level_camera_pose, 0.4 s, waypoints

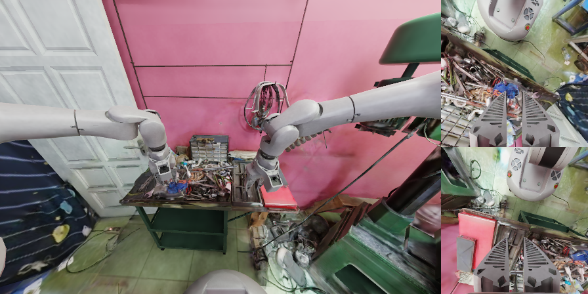R 147 458 405, -5 97 25, -98 0 -20, 39. L -263 458 448, -13 97 22, -87 0 -50, 42. Base. Camera 649, 0 50 86, 100 0 0
R537615351495597525402500480039 L434615362487597522413500450042 B500500500

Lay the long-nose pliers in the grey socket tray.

R537615351495597525402500480040 L434615362487597522413500450041 B520497500
